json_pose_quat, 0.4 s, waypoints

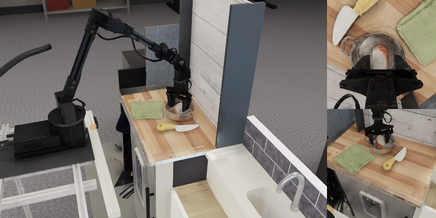R 356 61 34, 1 -1 -100, -57 82 -1, 46. Camera 18 -830 605, 26 81 -52, 95 -30 0
{"arm": {"position": [0.356, 0.061, 0.034], "rotation": [0.006, -0.301, 0.954, -0.005], "gripper": 0.046}}

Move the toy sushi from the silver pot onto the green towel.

{"arm": {"position": [0.357, 0.061, 0.022], "rotation": [0.007, -0.300, 0.954, -0.004], "gripper": 0.041}}
